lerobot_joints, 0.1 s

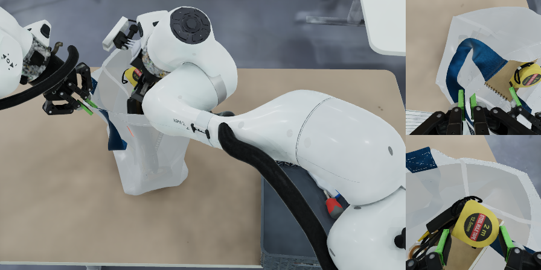R joints 34 24 8 -87 -6 142 -25, 617 112 229, 41 36 -84, 88 -39 26, 65. L joints -4 -8 -4 -120 -29 120 -39, 535 230 228, 9 -43 -90, 66 -65 38, 7. Camera -97 -26 1045, 56 0 -83, 0 -100 0
{"right_j1.pos": 34.0, "right_j2.pos": 23.7, "right_j3.pos": 8.0, "right_j4.pos": -87.3, "right_j5.pos": -5.8, "right_j6.pos": 142.2, "right_j7.pos": -25.3, "right_grip.pos": 82, "left_j1.pos": -3.6, "left_j2.pos": -7.5, "left_j3.pos": -4.3, "left_j4.pos": -119.9, "left_j5.pos": -29.2, "left_j6.pos": 119.6, "left_j7.pos": -39.0, "left_grip.pos": 9}

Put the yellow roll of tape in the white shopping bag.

{"right_j1.pos": 34.0, "right_j2.pos": 23.8, "right_j3.pos": 8.0, "right_j4.pos": -87.2, "right_j5.pos": -5.9, "right_j6.pos": 142.1, "right_j7.pos": -25.2, "right_grip.pos": 39, "left_j1.pos": -3.6, "left_j2.pos": -7.5, "left_j3.pos": -4.3, "left_j4.pos": -119.9, "left_j5.pos": -29.2, "left_j6.pos": 119.6, "left_j7.pos": -39.0, "left_grip.pos": 0}
